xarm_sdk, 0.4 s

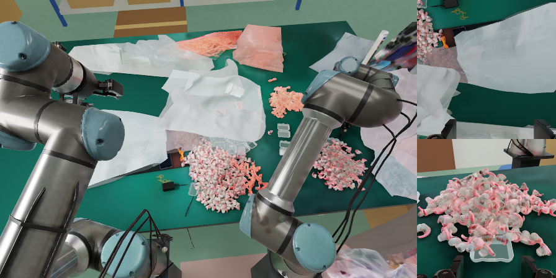R 489 -538 15, -81 18 -56, 22 98 0, 68. L 373 309 436, 49 0 -87, 2 100 1, 87. Camera -114 24 934, 55 -1 -83, -4 -100 -2
right.set_servo_cartesian([489.4, -538.2, 14.7, 179.8, -55.8, 167.6])
right.set_gripper_position(661)
left.set_servo_cartesian([372.5, 309.5, 435.7, 179.2, 29.5, 178.4])
left.set_gripper_position(848)

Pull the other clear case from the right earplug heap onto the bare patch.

right.set_servo_cartesian([471.1, -534.6, 15.9, 180.1, -55.5, 167.3])
right.set_gripper_position(659)
